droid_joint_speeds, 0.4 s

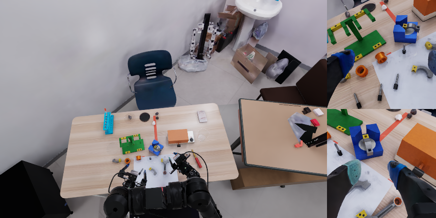R joints -27 23 -8 100 2 20 2, 247 -97 134, 76 51 -40, 58 -81 7, 35. L joints 57 -16 -1 123 8 -7 -4, 187 122 189, 87 -31 -39, -41 -89 -21, 94. Camera -42 -37 1251, 50 -3 -87, -11 -99 -2

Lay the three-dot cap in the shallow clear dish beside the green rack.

[0.63, -0.12, -0.27, -0.55, -0.04, 0.25, -0.15, 0.64, 0.00, 0.00, 0.00, 0.00, 0.00, 0.00, 0.00, 0.00]
